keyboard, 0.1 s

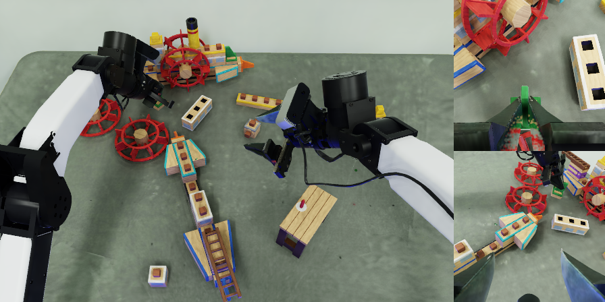R 56 503 404, -76 52 39, 37 -13 92, 59. L -167 618 615, 28 79 55, 82 10 -57, 5. Camera 708, 0 81 58, 100 0 0

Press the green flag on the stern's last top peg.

R> a10 f3 w3 q1 l1 L> d4 r3 s8 e4 j1 x5
